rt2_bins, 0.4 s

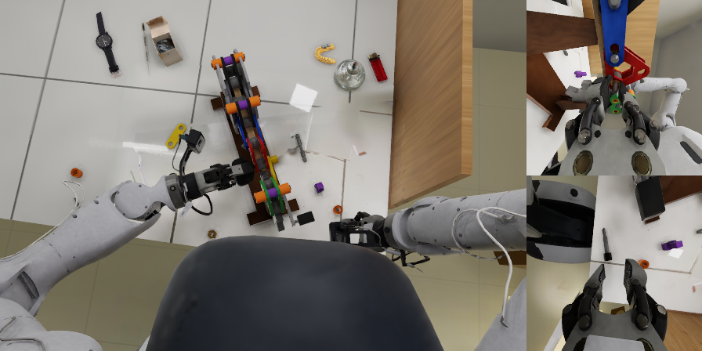R 260 -163 77, -8 54 -84, 99 14 -1, 33. L 378 70 159, 42 -91 1, -1 0 100, 11. Camera 177 14 1030, 21 2 -98, 11 -99 0

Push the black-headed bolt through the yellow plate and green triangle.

0 122 117 113 133 125 149 183 128 128 128 128 128 128 244
